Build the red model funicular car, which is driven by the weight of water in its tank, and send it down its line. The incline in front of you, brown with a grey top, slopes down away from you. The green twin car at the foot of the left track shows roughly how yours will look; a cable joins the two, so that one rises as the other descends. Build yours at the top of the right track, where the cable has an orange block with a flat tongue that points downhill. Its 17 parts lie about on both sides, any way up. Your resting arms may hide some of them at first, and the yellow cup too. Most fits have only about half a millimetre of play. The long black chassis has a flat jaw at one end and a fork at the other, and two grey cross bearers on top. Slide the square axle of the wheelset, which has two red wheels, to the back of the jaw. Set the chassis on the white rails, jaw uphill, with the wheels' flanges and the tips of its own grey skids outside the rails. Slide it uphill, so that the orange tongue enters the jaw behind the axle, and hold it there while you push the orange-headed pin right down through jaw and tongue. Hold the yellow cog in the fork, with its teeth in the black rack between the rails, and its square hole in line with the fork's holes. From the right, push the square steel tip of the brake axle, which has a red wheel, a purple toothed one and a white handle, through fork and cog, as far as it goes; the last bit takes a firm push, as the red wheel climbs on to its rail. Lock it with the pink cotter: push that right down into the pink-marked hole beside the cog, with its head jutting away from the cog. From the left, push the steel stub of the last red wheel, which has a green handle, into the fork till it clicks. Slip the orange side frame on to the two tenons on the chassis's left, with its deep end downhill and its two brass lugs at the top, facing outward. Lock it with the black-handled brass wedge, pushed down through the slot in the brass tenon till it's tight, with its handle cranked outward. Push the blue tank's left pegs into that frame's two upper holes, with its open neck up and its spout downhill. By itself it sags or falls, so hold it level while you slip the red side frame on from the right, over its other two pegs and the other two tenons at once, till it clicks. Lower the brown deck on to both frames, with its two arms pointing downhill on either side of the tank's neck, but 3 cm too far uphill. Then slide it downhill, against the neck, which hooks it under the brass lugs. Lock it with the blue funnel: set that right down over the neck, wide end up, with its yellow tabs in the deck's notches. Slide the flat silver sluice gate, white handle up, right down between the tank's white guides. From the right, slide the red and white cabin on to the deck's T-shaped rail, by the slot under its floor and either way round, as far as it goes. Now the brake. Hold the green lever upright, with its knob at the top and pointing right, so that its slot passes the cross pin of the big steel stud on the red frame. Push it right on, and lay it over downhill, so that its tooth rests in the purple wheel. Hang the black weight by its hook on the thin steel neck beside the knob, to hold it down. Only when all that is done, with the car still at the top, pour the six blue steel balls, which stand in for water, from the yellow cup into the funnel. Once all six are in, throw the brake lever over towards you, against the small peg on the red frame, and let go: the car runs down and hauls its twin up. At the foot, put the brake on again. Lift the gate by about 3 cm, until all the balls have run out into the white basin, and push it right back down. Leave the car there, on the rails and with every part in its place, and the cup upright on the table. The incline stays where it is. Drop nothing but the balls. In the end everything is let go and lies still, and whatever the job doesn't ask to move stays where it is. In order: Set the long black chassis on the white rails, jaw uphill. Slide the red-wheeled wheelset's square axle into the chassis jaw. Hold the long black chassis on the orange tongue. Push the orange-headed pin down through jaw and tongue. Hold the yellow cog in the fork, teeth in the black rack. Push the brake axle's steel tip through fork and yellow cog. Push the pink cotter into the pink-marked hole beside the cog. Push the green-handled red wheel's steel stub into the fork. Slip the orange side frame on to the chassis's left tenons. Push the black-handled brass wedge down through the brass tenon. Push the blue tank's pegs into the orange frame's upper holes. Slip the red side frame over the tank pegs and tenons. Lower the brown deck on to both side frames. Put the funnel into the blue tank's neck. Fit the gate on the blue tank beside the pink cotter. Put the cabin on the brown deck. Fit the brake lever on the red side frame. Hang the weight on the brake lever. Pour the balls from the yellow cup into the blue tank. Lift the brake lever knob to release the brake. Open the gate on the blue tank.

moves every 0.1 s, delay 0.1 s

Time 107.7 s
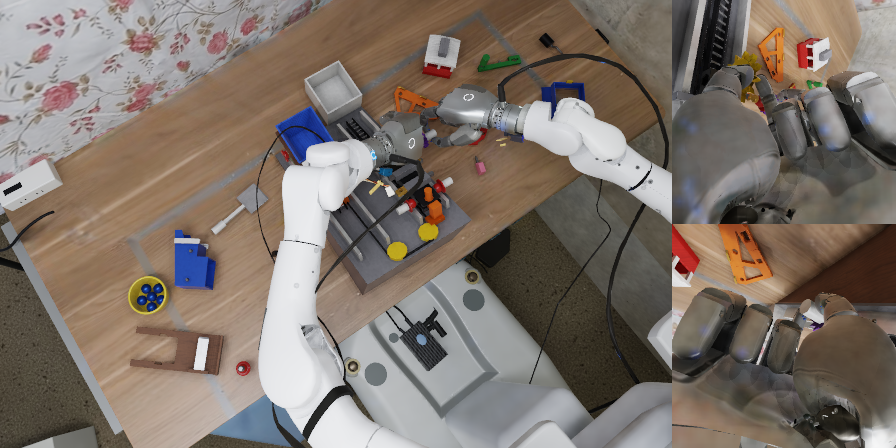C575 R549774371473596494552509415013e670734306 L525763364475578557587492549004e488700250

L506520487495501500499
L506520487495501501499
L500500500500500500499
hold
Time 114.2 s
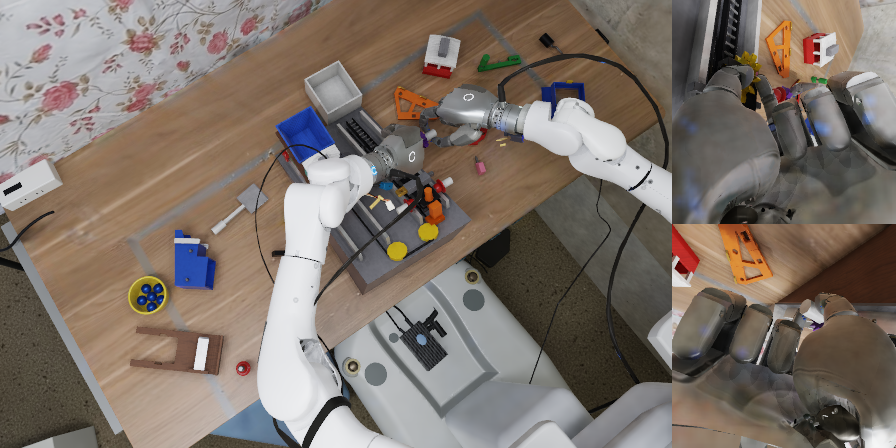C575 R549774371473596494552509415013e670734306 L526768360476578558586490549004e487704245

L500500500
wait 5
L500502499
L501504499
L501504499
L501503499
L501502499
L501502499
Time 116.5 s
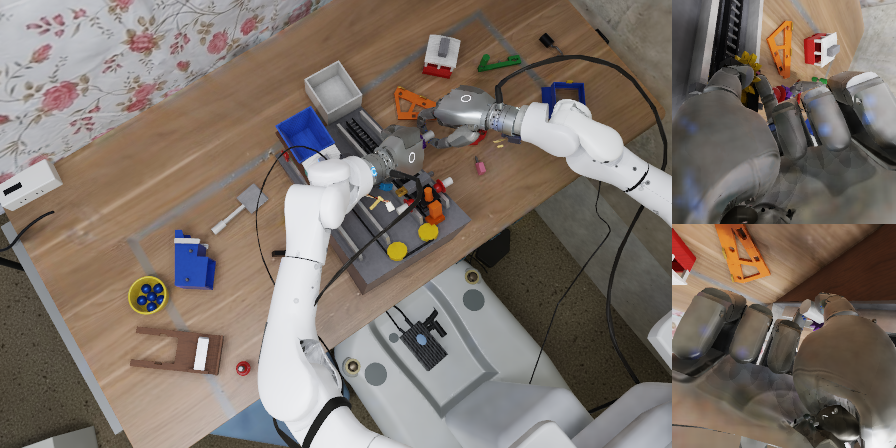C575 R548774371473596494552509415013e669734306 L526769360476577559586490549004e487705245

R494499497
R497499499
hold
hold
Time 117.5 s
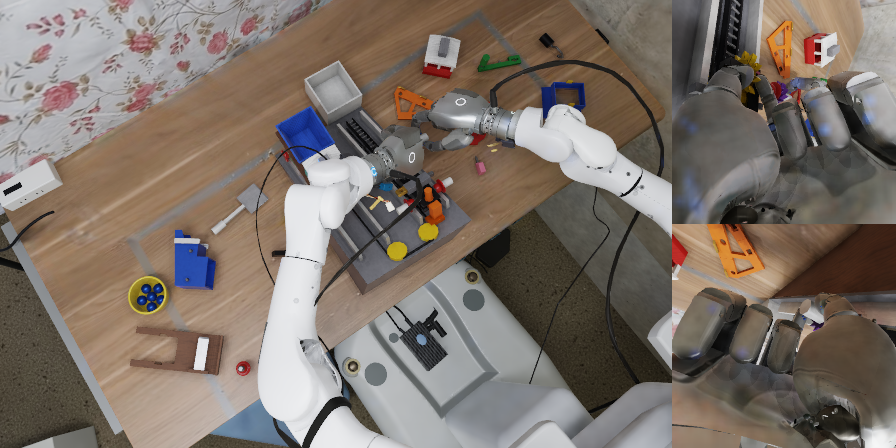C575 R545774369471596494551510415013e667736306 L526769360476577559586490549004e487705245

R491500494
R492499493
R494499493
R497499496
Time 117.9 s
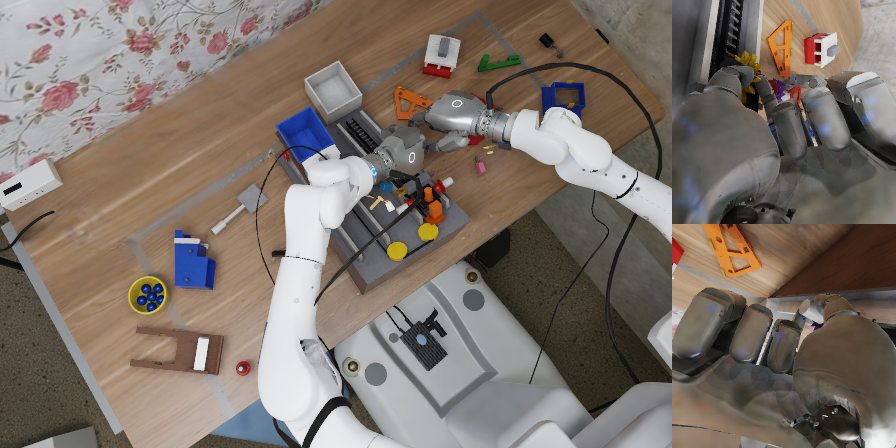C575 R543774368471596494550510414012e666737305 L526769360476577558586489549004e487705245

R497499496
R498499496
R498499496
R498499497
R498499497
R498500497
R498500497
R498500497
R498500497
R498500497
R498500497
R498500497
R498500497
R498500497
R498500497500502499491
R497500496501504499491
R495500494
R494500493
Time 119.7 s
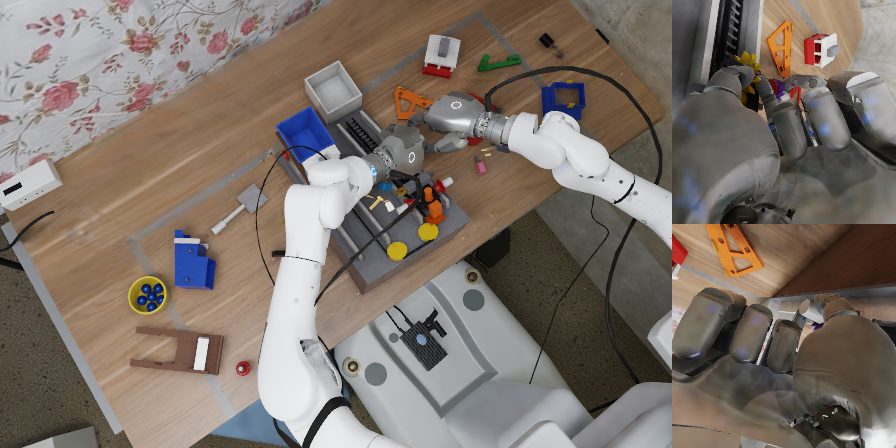C575 R543774368472596497548511413012e665737305 L526769360476577559586490549004e487705245

R494500491
R493500489499498501491
R493500490
R494500490
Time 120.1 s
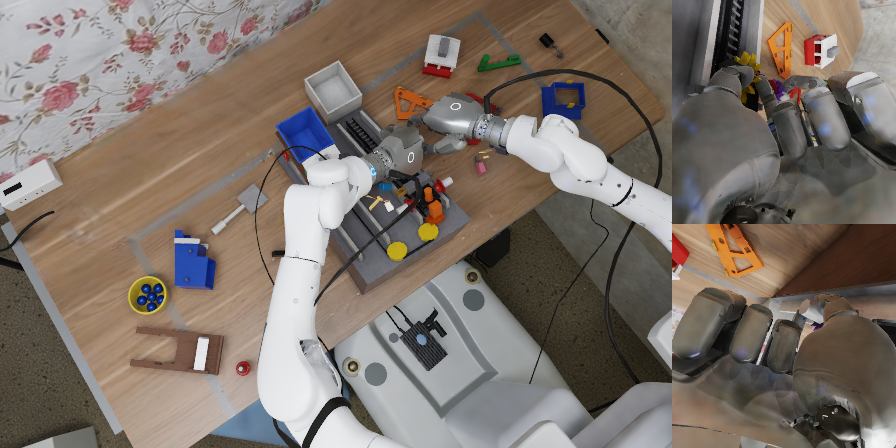C575 R542774368472596498546511412012e665738304 L526769360476577558586490550004e487705245

R494500490
R494500490
R494500490
R494500490
R494500490
R494500490
R494500490
R494500490
R494500490
R494500490
R494500490
R494500490
R497500495500499501491
R499500499
R499500499
R499501498500500501491
R499501498
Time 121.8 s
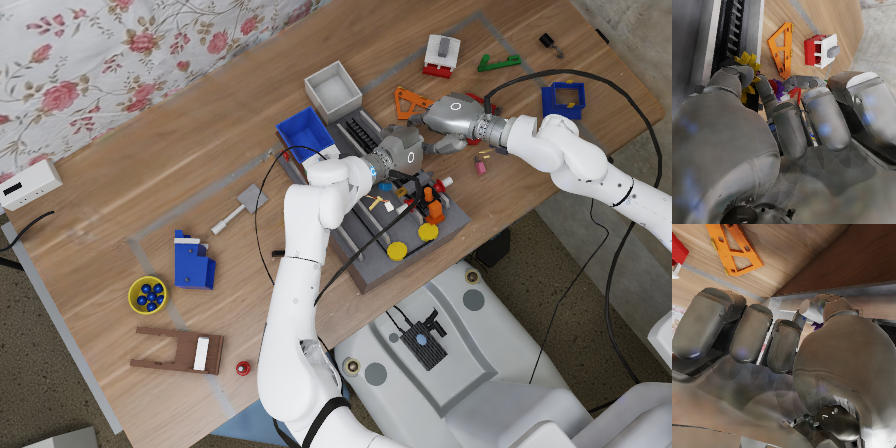C575 R542774368472596498547512412012e665738304 L526769360476577558586490550004e487705245

R499501498
R499501497
R499501497
R498502498
R498502498
R497502498
R497501498
R497501497
R497501497
R497501497
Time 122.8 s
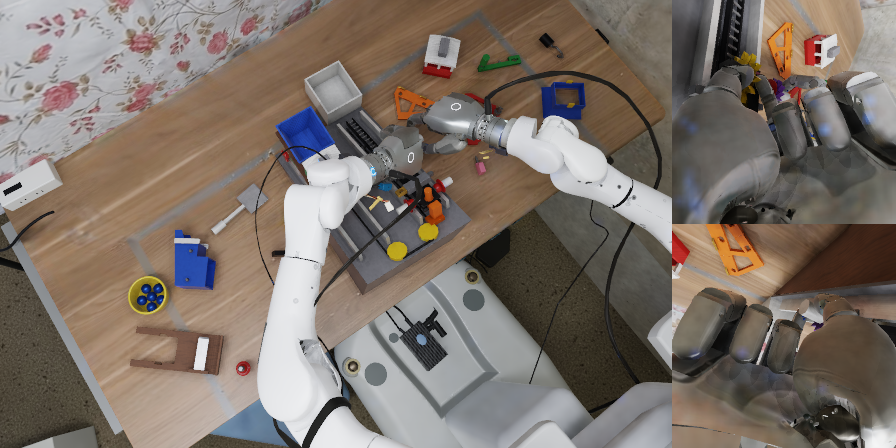C575 R542774368471596498546512412012e665738304 L526769360476577558586490550004e487705245

R496501494
R495500492499498501491
R493500490499497501492
R492500488498497501492
R491500486498497501492
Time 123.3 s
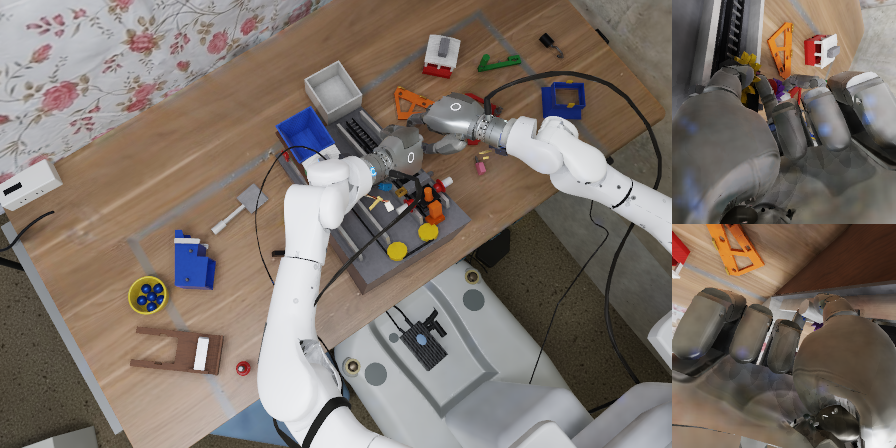C575 R542774368472596499546512412012e665738304 L526769360476577558586490550003e487705245

R491500486498497502492
R491500486498497502492
R491500487498497501492
R492500487499497501492
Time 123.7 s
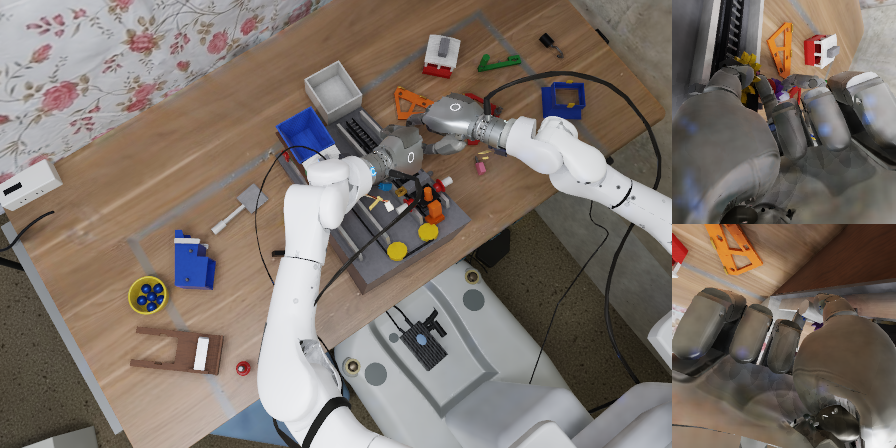C575 R541773368471596498546512412011e665738304 L526769360476577558586490550003e487705245

R494501489
R494501489
R494500489499497501492
R494500489499497501492
R494501489
R494501490
R494500489
R495501489
R495501489
R495500489
R496500492499498501514 L501500500500500500514
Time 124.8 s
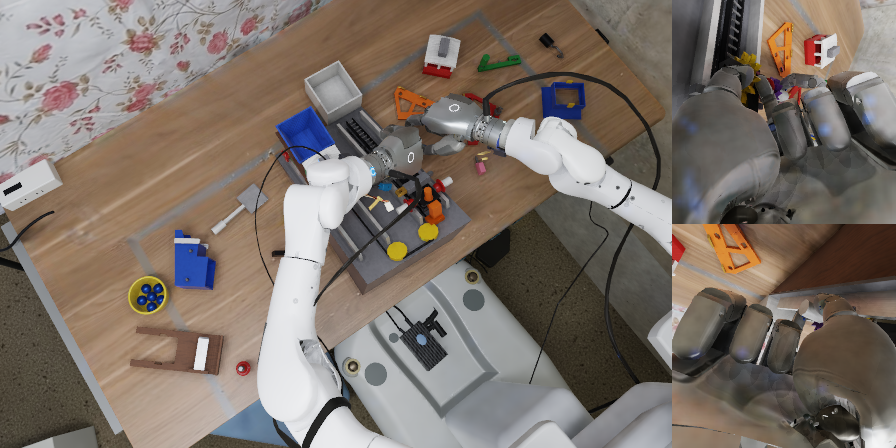C575 R541773367471596498546512412011e665738304 L526769360476577558586490550003e487704245

R497500494 L501499500500500500509
R498500495499499500513 L501499500500500500513
R503502504500501499505 L498499501500500501508
R505496504500501499509 L497493499500500501510
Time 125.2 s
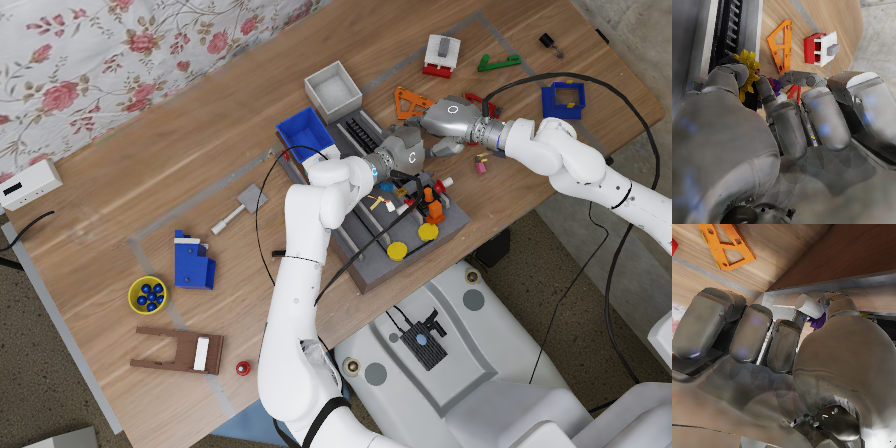C575 R540773366470595497548512413022e665738304 L527769360476577559586489549014e487704245

R507490505501501499508 L497487496499500501506
R510479505 L497476493
R514473507 L497468493
R517480510502500498500 L492474494
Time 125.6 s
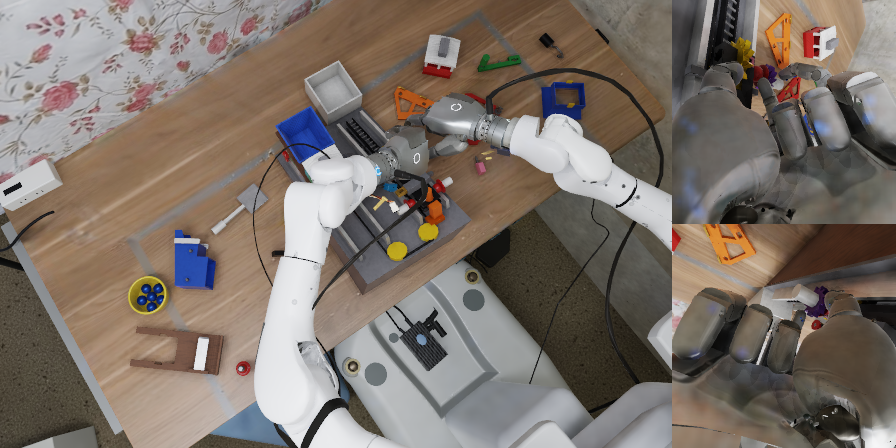C575 R541767365470595497549512413030e666737304 L528764357477579557587490549020e486703244

R518490511504499497500 L488485494
R529493513508494495500 L481490484
R538491515511490493500 L478487476
R550487521516486490500 L470483466
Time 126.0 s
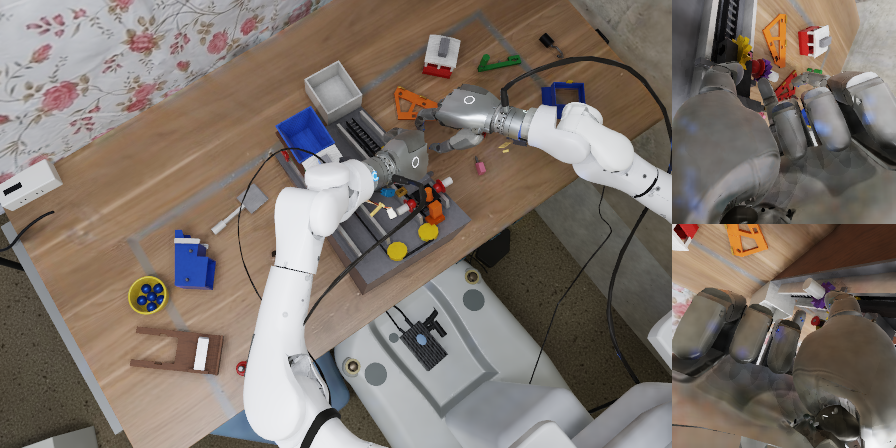C575 R548761366473596501557517419030e673732307 L525757351477578558587490548020e482701238

R556486522518483489500 L466480459
R556490521519482488500 L465480459
R553496518520482488500 L468481462
R547505512520482488500 L472484467
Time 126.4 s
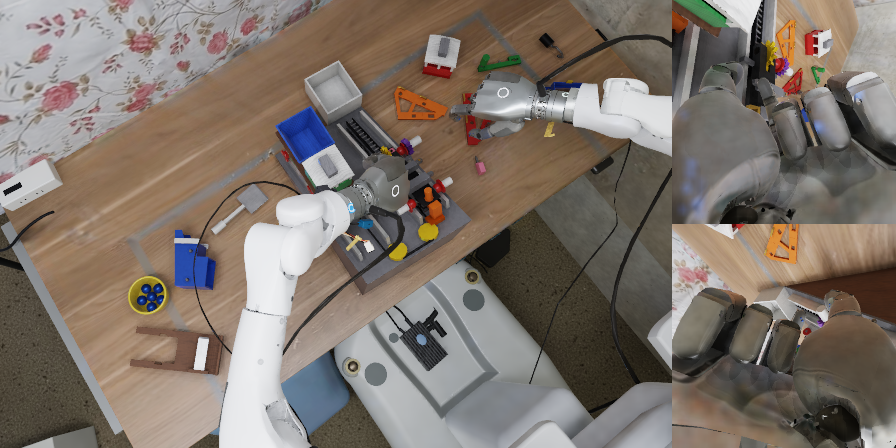C575 R568755370484596523581526448030e687716309 L514749334477578558587490548020e476696222

R543512509519482488500 L475486472
R535522502518481488500 L479488478
R529528498519481488500 L482490482
R520535491518482489500 L487493489
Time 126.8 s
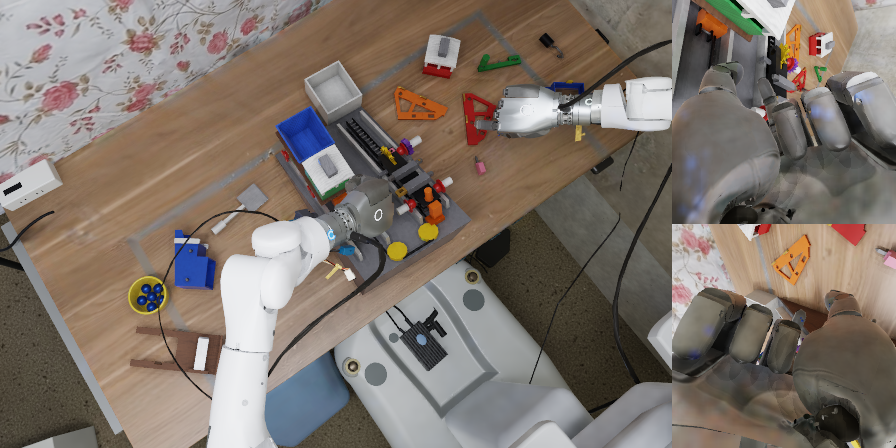C575 R580761370488590542594523477030e692709308 L508746325477578558587490548020e474693212

R514538487516483490500 L490495493
R508540484514484491500 L494497497
R505541483513485491500 L495498499
R503536485511487493500 L496498501
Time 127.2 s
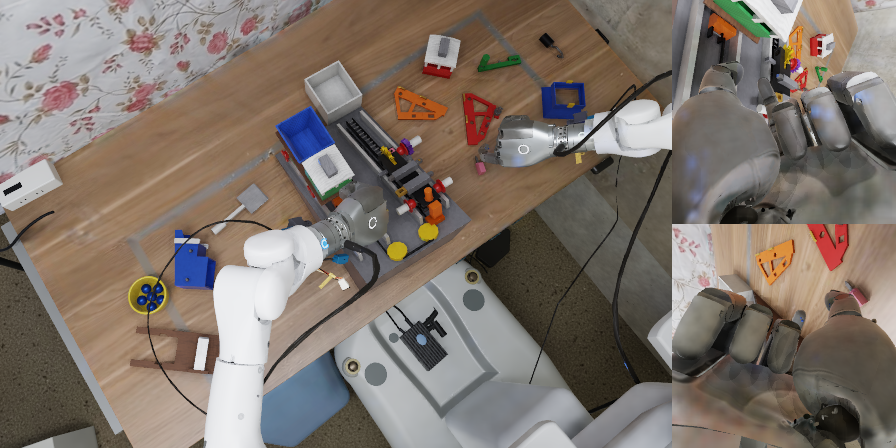C575 R584776364487579559599512505030e694709305 L506745322476578558587490549020e473691209

R502533486510489494500 L496497501
R502527490508492495500 L496497501
R501523491506493495500 L496498501
R501514497505495497500 L497499501
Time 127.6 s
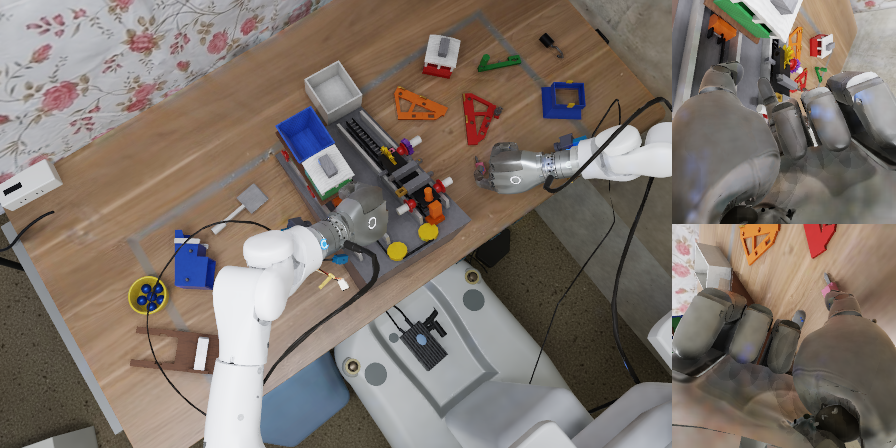C575 R585790358484572567597501522030e694709305 L506744322476578558587490549020e473691209

R501507501504497499500 L498499501
R501502504
R502501504 Le499495498
R502500506 Le499495498
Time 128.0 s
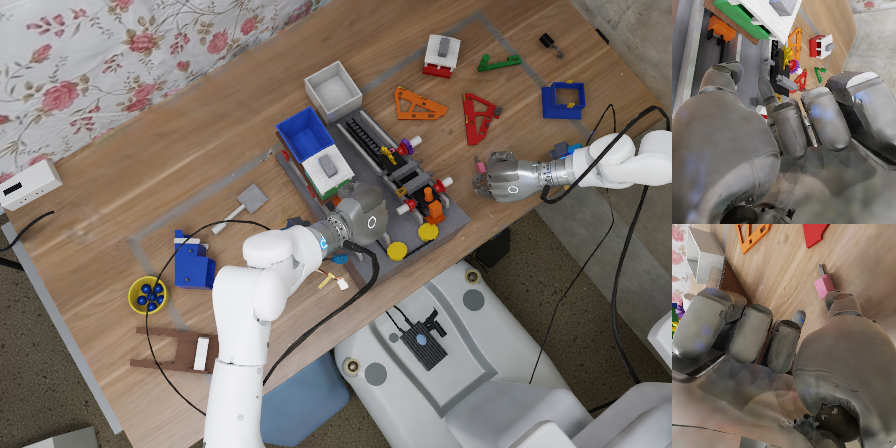C575 R584792356482571568597500525030e694708305 L505744323476578558587490549020e473691209

R503499507
R503499507
R502499505
R501500503
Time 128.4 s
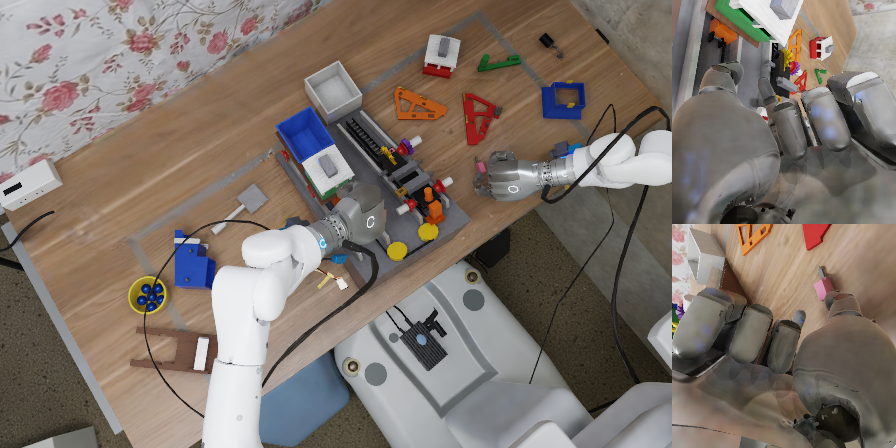C575 R584792357482571569597500525030e694708305 L505744323475578558587491549020e473690209

R501500502
R501500502
hold
hold
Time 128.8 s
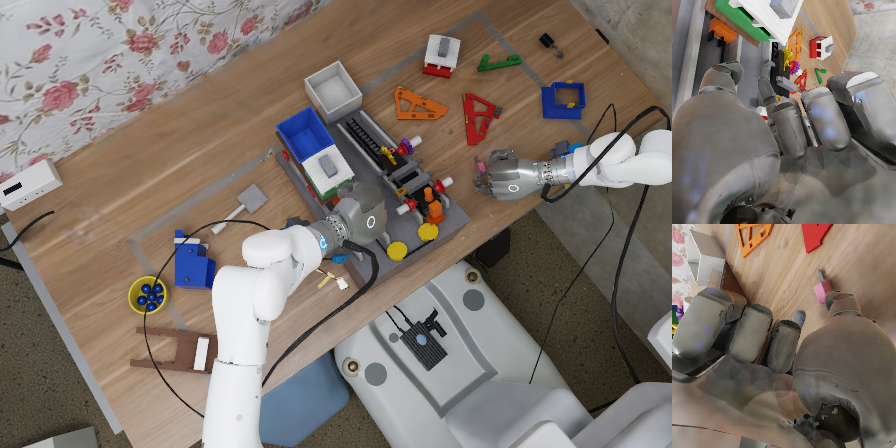C575 R585792358482570569597500525030e694709306 L505744323476578558587491549020e473690209

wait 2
R498510505499501499500
R497520511498503499500
R497520511
R497516508
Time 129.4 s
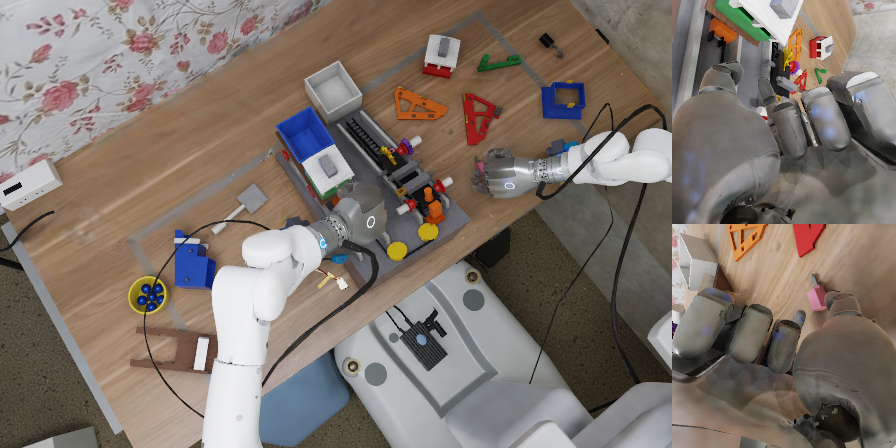C575 R585796360485571568597499523030e692710307 L505744323476578558587491549020e473690209

R496510504
R497506502
R497504502
R498504502
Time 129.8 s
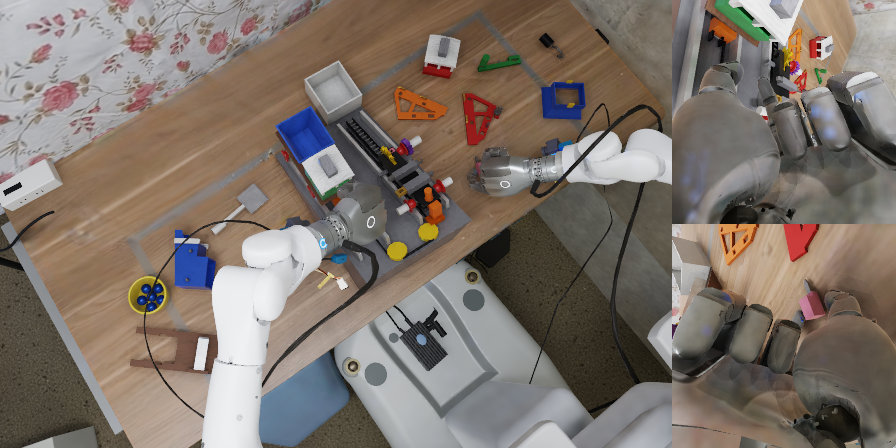C575 R584800362485571568597499523030e690713308 L505744323476578558587491549020e473690209

R498503500500500500491
R498502499500500500491
R498502498500500500484
R498502498500500501489
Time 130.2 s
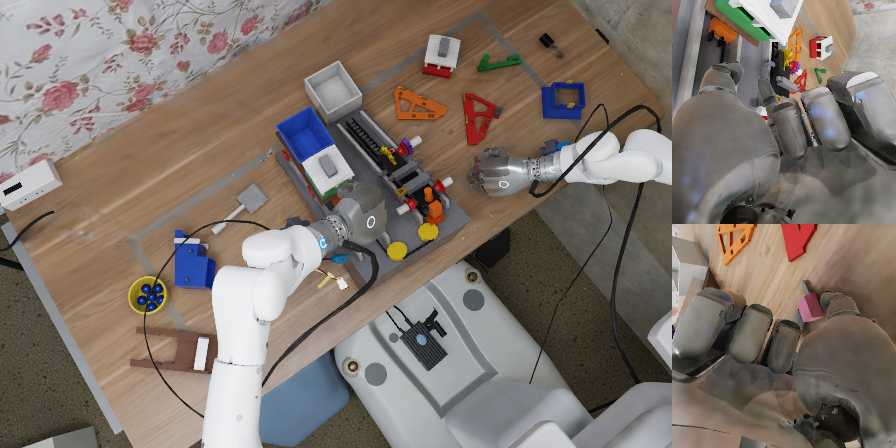C575 R584802362485571568597499523019e690714308 L505744323476578558587491549020e473690209

R498501498500500501487
R499501498499500500491
R499501498499500500493
R498501499500500500494
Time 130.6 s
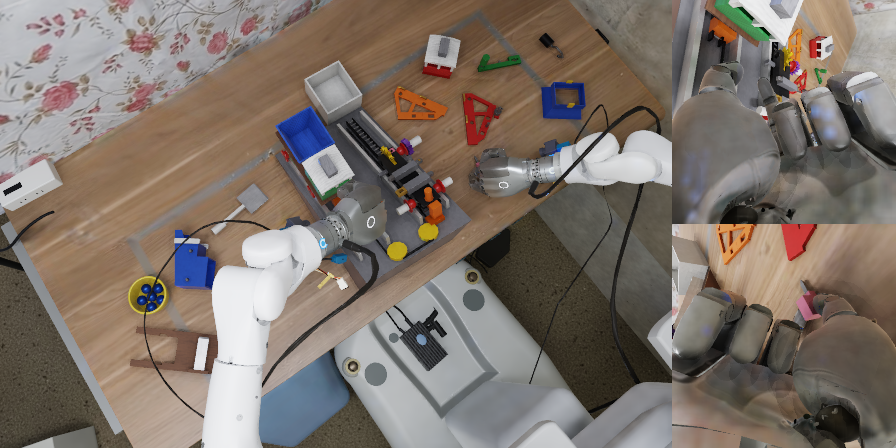C575 R584802362485571569597499523010e690714308 L505744323476578558587491549020e473690209

R499501499500500500494
R499492499
R499484499
R499472501
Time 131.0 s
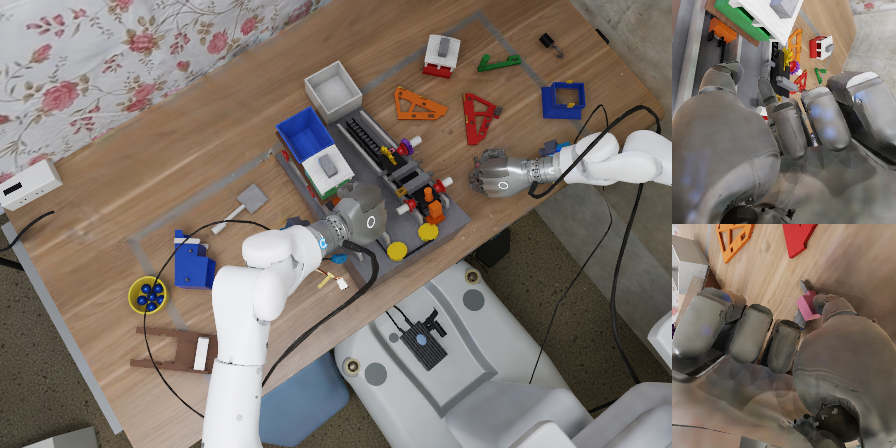C575 R583800362485572568597499523010e690713308 L505744323476578558587491549020e473690209

R500465501
R500477501
R501491502
hold
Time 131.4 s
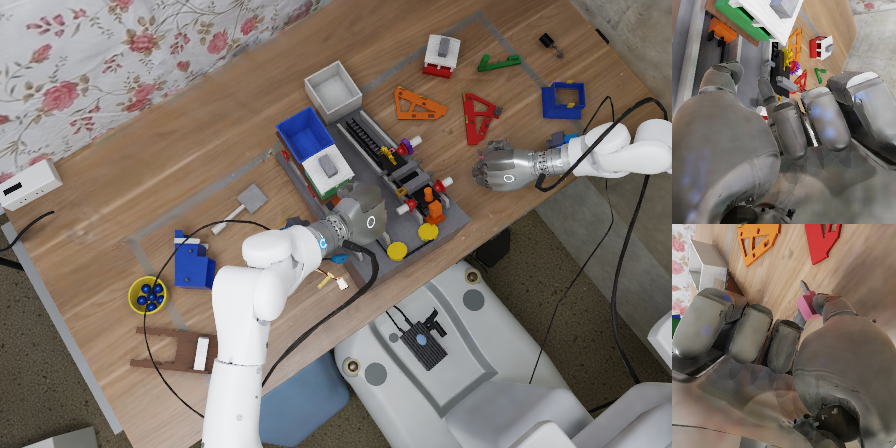C575 R583791362485572568597499523009e692709309 L505744323476578558587491549020e473690209

hold
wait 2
R498496500498501500494
R496493500497503501494
R490482504494506502494
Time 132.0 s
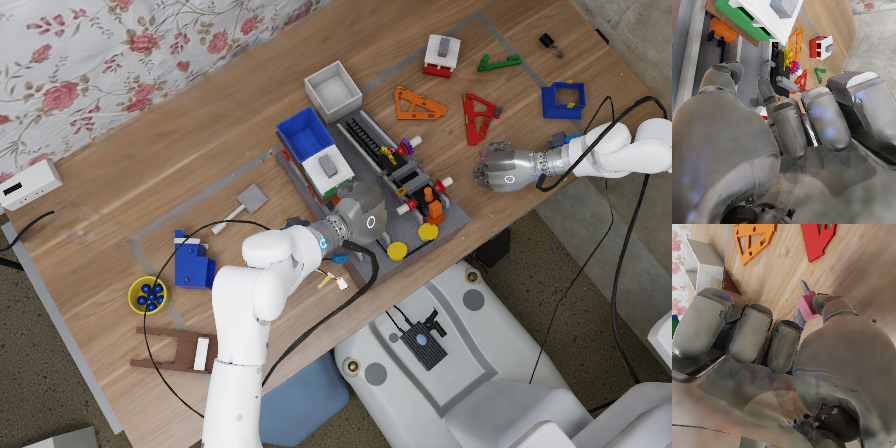C575 R583790361486573567598499522009e691709309 L505744323476578558587491549020e473690209

R486475503490509502494
R481465507488512503494
R479461509487514503494
R477459510486515503494
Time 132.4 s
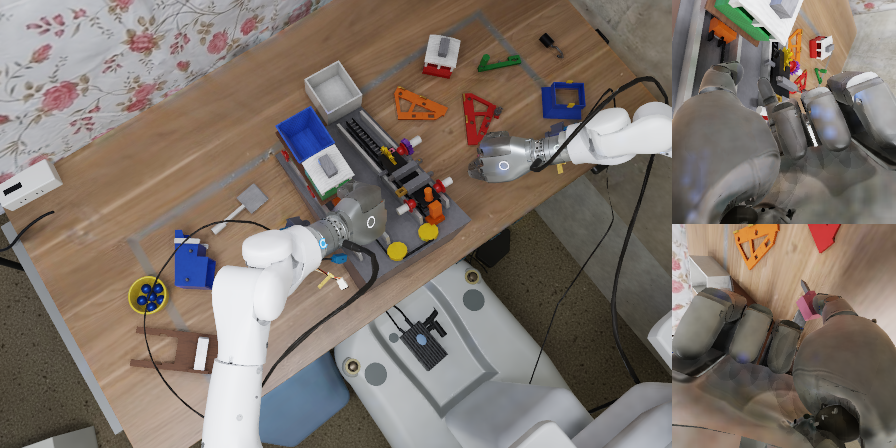C575 R578779361494585553600504504009e687711314 L505744323476578558587491549020e473690209

R476460509485515504494
R474460508483516504494
R473460508481518504494
R470462508480520504494
